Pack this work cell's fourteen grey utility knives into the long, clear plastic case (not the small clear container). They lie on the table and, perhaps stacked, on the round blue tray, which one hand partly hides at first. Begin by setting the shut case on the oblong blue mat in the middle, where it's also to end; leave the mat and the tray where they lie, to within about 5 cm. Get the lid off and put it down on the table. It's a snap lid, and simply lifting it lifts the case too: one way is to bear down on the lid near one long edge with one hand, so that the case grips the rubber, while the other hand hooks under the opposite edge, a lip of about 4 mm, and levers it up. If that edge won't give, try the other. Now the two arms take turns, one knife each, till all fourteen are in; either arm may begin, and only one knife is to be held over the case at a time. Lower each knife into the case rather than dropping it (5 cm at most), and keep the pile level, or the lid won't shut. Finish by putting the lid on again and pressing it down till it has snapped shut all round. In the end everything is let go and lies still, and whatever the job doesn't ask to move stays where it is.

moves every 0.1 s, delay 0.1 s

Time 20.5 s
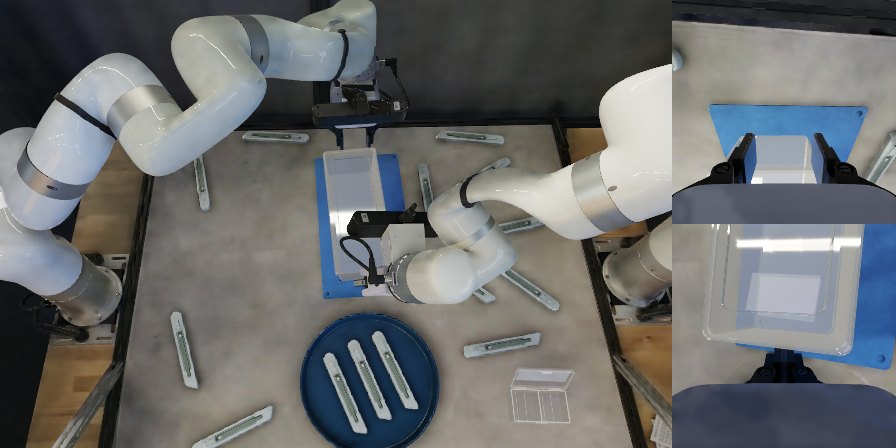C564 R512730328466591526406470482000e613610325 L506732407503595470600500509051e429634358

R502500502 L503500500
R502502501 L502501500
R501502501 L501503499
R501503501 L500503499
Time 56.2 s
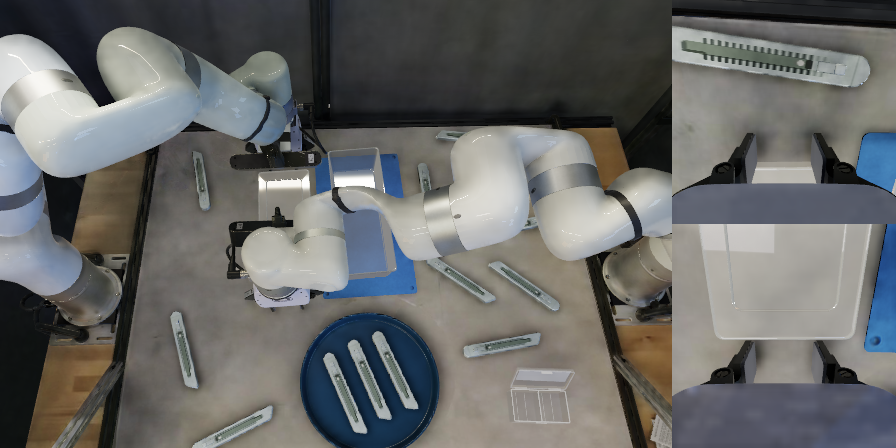C564 R473744322500600503400500491050e576651328 L466744403500600497600500508050e412613344

R500486494 L498488509500496500495
R501485494 L497488511500491500495
R501486495 L497489513501490500500
R502487495 L497489513501490500500
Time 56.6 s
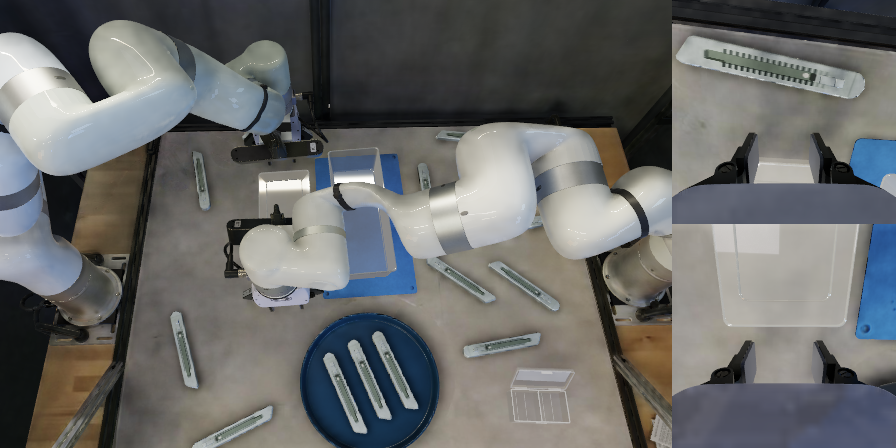C564 R473738321499600503400500491050e576649327 L465740406500600496599501516046e411612344

R502486494 L496492512501487500500
R502485494 L496494512501484500500
R502486494 L496497510501483500500
R503487494 L497499510501483500500
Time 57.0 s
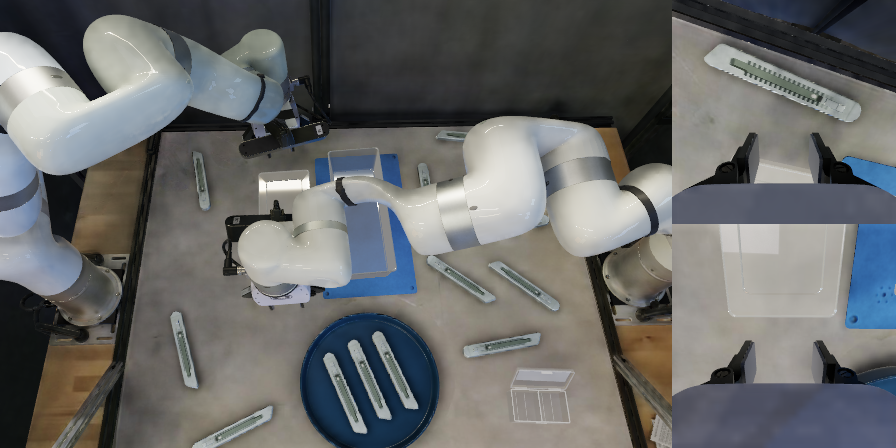C564 R474733320499600503400500491050e578646327 L464738409500600497593501536046e411612344

R506489495500500500494 L497500509500483500500
R509490496500500500494 L496500509500483500500
R512493497 L496500509501483501500
R514495497 L496500509501483501500
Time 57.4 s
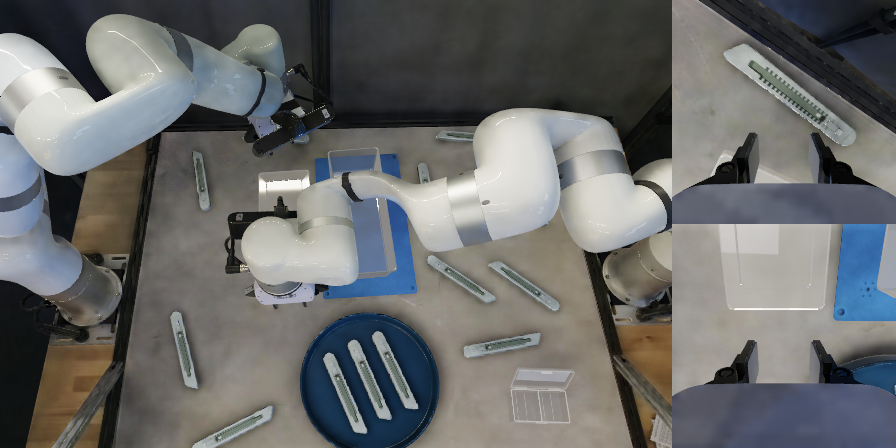C564 R476728319499600503400499491045e580641327 L463738412501600498581501559046e412612344

R515496497 L497500509501484500500
R515496498 L496499510501483500500
R515496498 L496500509501483501500
R515497498 L497500509500484501500
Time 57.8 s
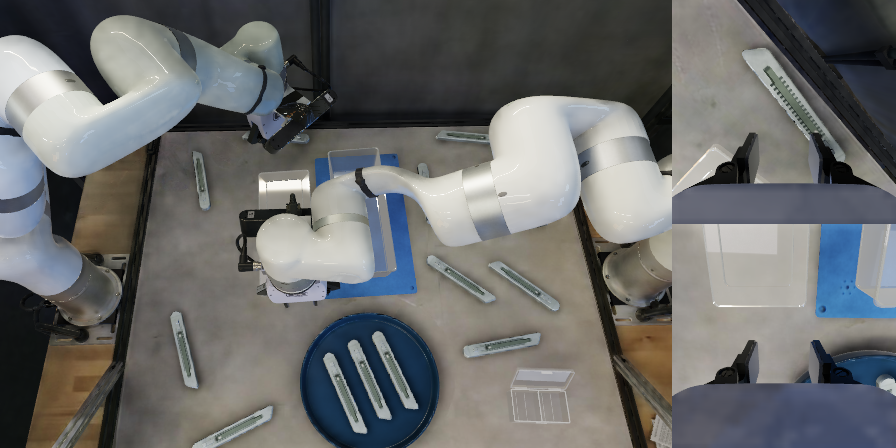C564 R482726319499600503400499491045e584634327 L462738415501600499563501577046e413613344

R510499497 L497500506500491500500
R509499497 L497499507501491500500
R509497498 L497499506501488500500
R509497498 L497500507501490500500
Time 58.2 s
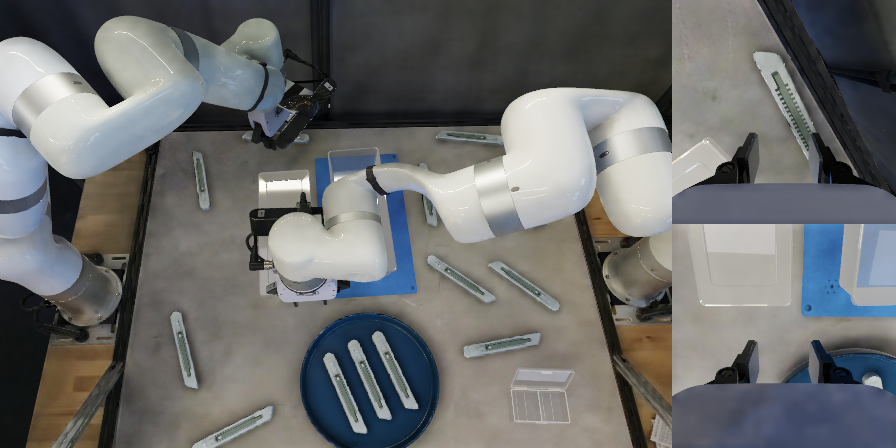C564 R486725319499600503400500491045e588630327 L462738417500600499547501588046e414614344

R508498498 L497500506500490500500
R509498497 L497500506500490500500
R508497497 L497499507501491500500
R507498497 L497499506501492501500
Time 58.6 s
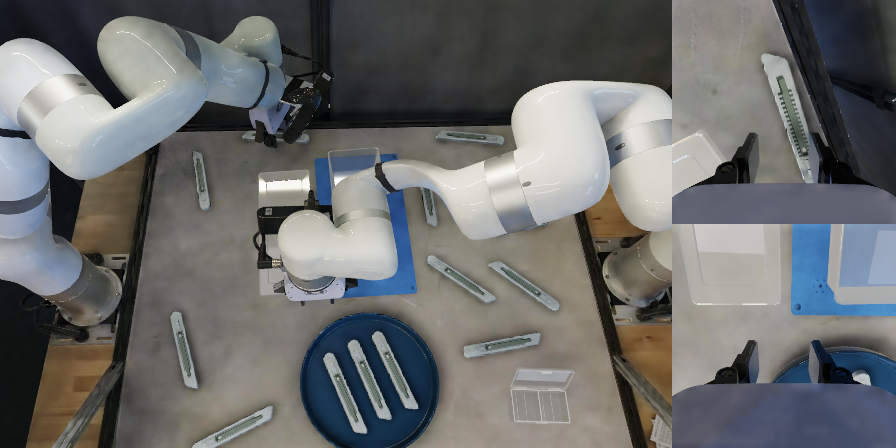C564 R489724319499600503400499491045e590627327 L461738418501600499536500593046e415614344

R506499497 L498500505500493501500
R506499497 L498500505500494500500
R506498498 L497499505501494500500
R505499498 L497499505501494500500
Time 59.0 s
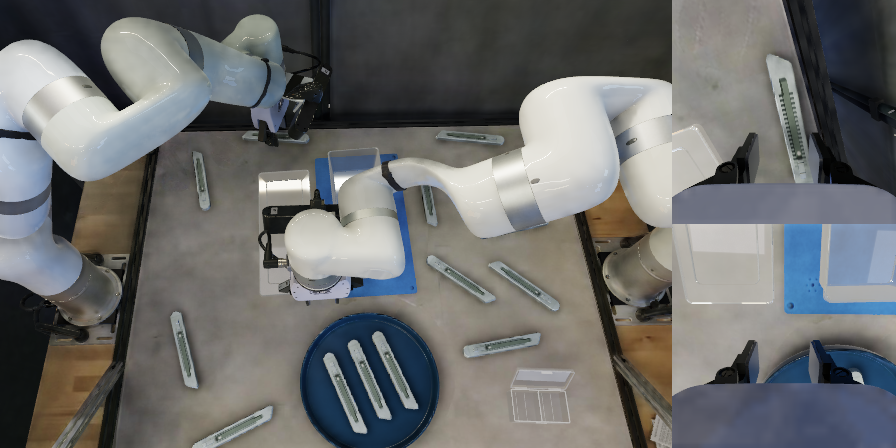C564 R491723319499600503400500491045e592625327 L461738419500600500525500597046e416615344

R504499497 L498500504500495500500
R504499497 L498500504500495500500
R503499497 L498500504500496500500
R503499497 L497500504500497500500
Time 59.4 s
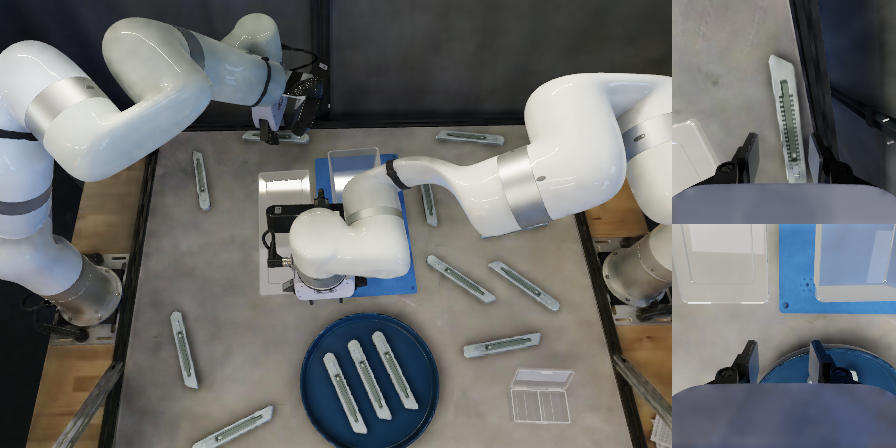C564 R492722319499600503400500491045e593624327 L461738420500600500520500598046e416615344

R503499497 L498499503501497500500
R503499497 L498499504501496500500
R503500498 L498500503500496500500
R503500498 L497500503500497500500
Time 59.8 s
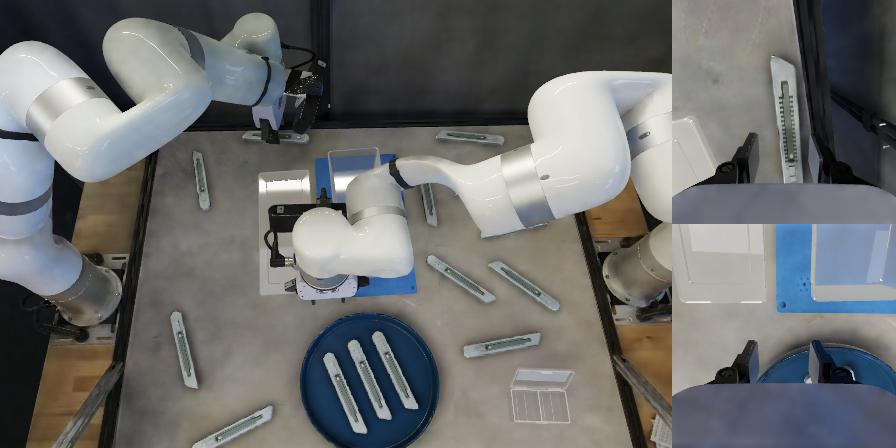C564 R493722319499600503400500491045e594623327 L461738420500600500515500599046e417615344

R503499497 L497500504500497500500
R503499497 L498499504500496501500
R503499497 L498499504500496501500
R503499498 L498499504501497500500
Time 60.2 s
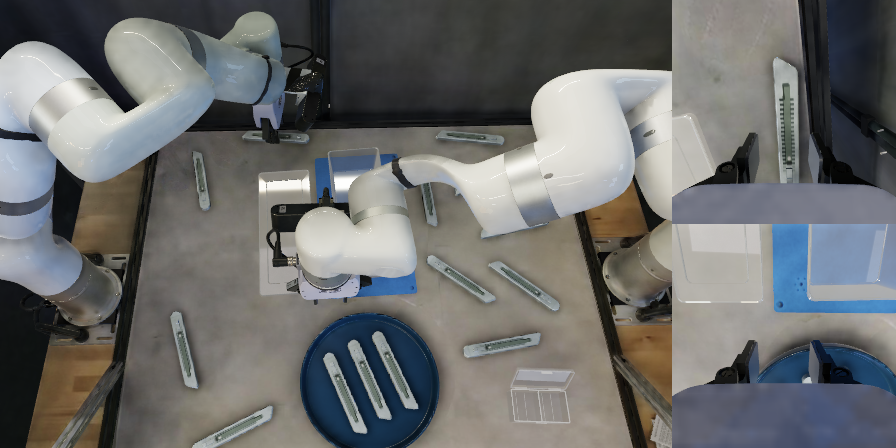C564 R495722319499600503400500491045e595622328 L460738421499600499510501599046e417616344

R503499497 L498500503501497500500
R503500497 L497500502500497500500
R502500497 L498500503
R501500498 L498500503
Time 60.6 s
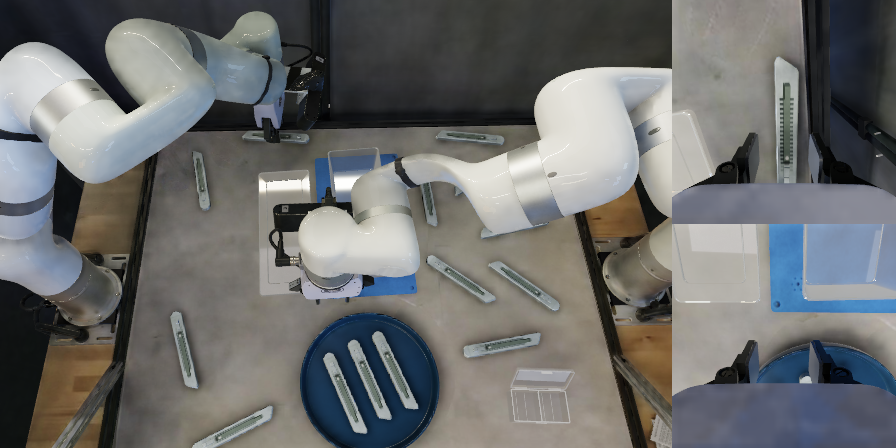C564 R495722319499600503400500491045e595622328 L460738421500600500507500600046e417616344

R501500497 L498500503
R501500497 L498499503
R501500497 L498499502
L499500501
hold
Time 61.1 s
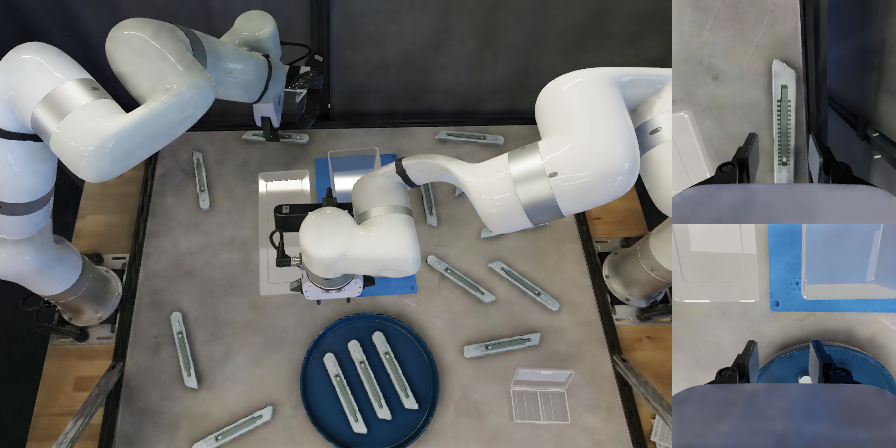C564 R496722319499600503400500491045e596621328 L460738422500600500506500600046e417616344

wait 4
R502500501e501499501
R508500505500497500500e505495503
R517501510499492499500e512489505
R526503514499489499500e518485507
R535504517500487499500e524481509
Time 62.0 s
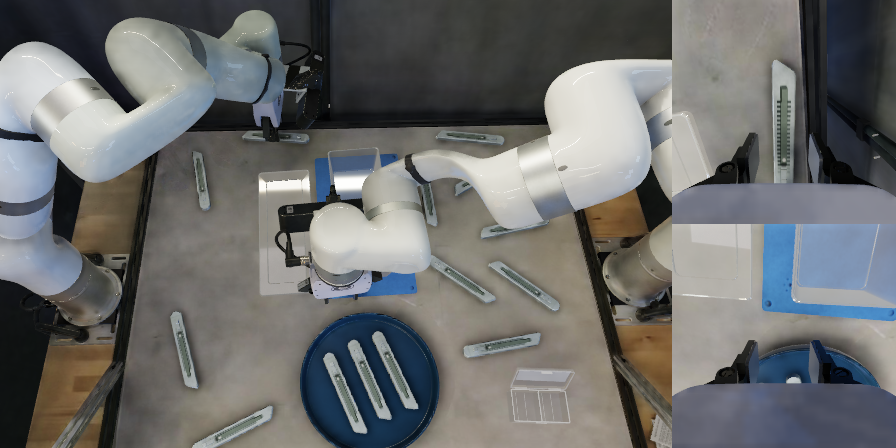C564 R500722321499600502402499482045e599618329 L460738422500600500506500600046e417616344

R545506518500484498500e529479510
R552508517499482498500e534479510
R557511517499480498500e537480510
R561513516499480499500e540481510
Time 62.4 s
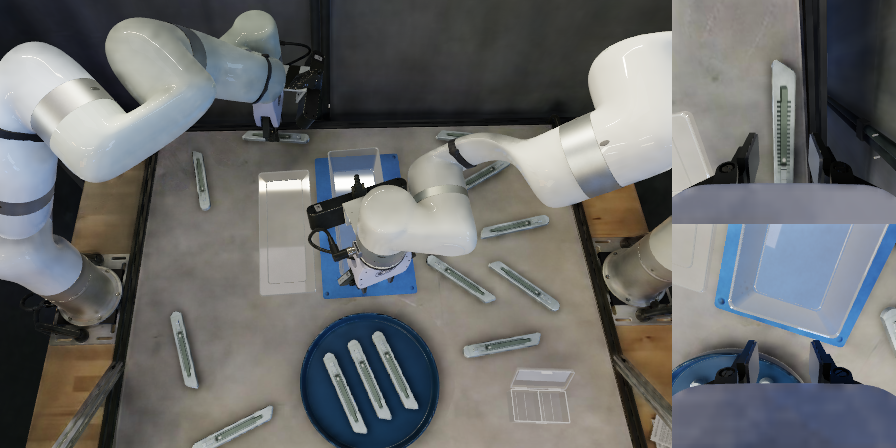C564 R520724329499600501412500453045e613609333 L460738422500600500506500600046e417616344

R564514513499481499500e541484509
R564515511500481498500e540487507
R561516508500482498500e537490506
R555515506499484499500e534493505
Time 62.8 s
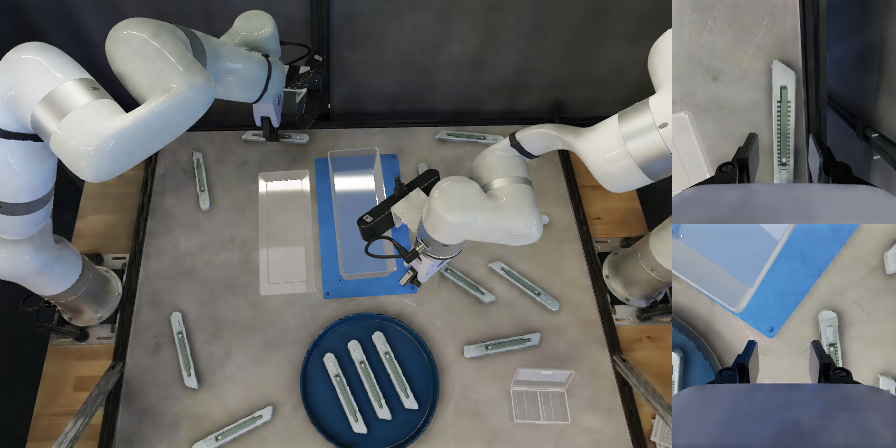C564 R544729334499600500429500429045e629604337 L460738422500600500506500600046e417616344

R547513505499487499500e528495503
R535510504500491499500e521497502
R521507502500495499500e512499501
R509503500e504500501
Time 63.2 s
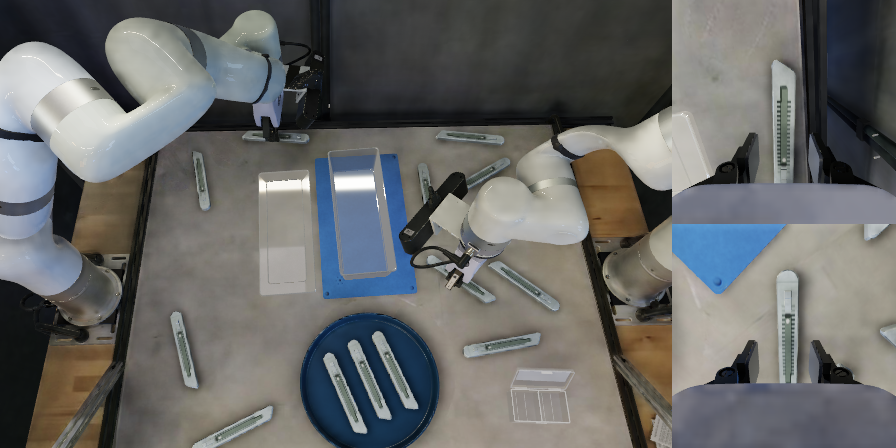C564 R559733335500600500441500419045e638602338 L460738422500600500506500600046e417616344

hold
hold
hold
hold
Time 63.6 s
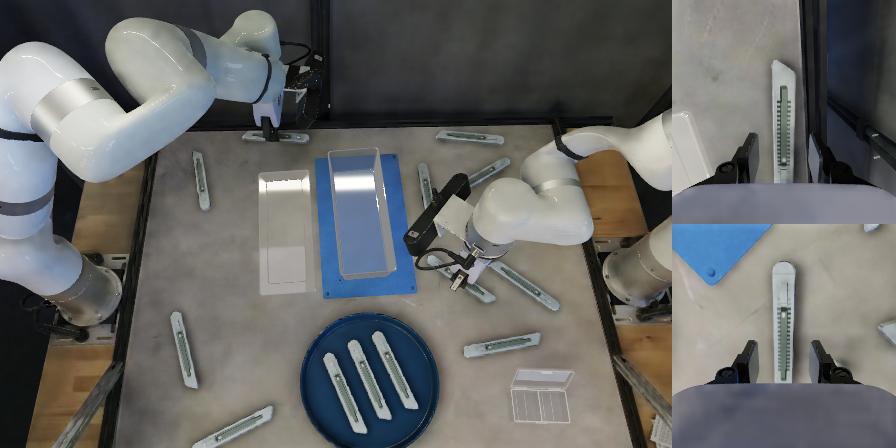C564 R559733335500600499441500419045e638602338 L460738422500600500506500600046e417616344

R500505501
R500510501
R501513500
R501512500
R501512500
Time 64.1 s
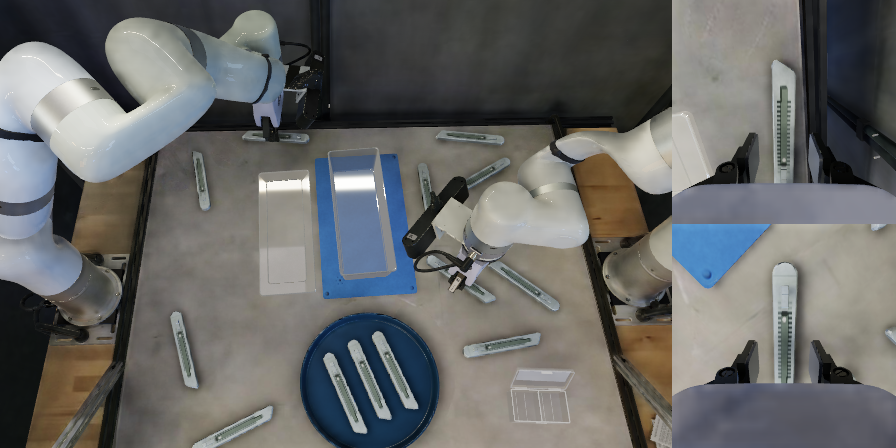C564 R559738335500600499441500419045e634602337 L460738422500600500506500600046e417616344

R501513501
R502513501
R502512500
R501507500500500500460
